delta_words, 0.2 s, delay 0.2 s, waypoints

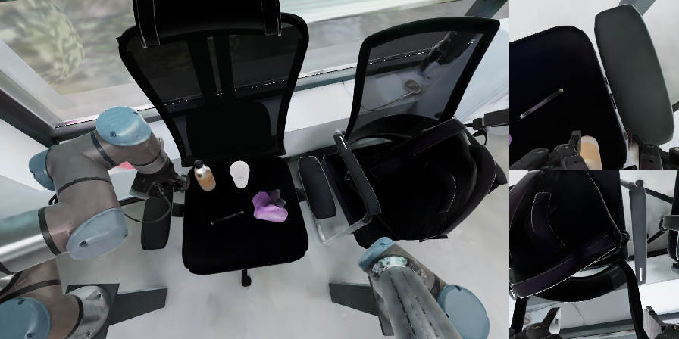R 534 349 301, 1 88 48, -100 2 -2, 88. L -254 594 253, -4 100 3, -98 -5 21, 54. Camera 950, 0 88 47, 100 0 0

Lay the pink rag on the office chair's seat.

L left 107 up 70 away 25 ccw 25 tipright 1 open 1
